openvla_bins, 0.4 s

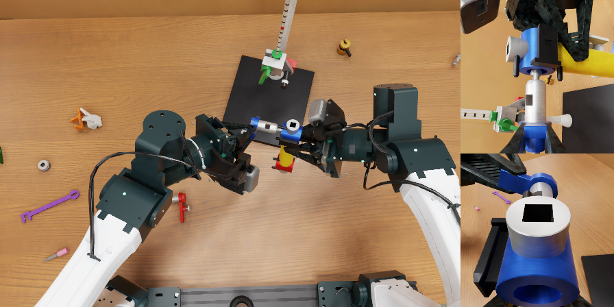R 112 -19 712, -89 -4 45, 26 -86 44, 28. L 32 -37 675, 81 -36 47, -7 73 68, 14. Camera 928, 0 -32 -95

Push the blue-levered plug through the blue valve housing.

128 128 128 128 128 128 0 131 129 128 128 128 128 0
